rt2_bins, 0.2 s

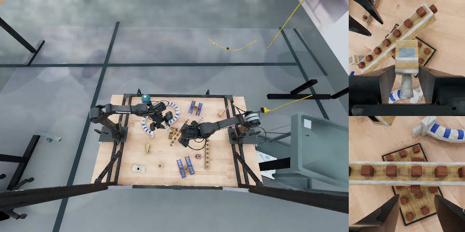R -10 -47 124, 27 42 -87, 84 -54 0, 37. L 33 78 144, -26 -58 -77, -39 80 -47, 31. Camera -290 22 1046, 41 1 -91, 2 -100 0

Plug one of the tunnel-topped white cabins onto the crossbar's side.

0 128 128 128 128 128 128 136 131 129 122 139 146 148 255
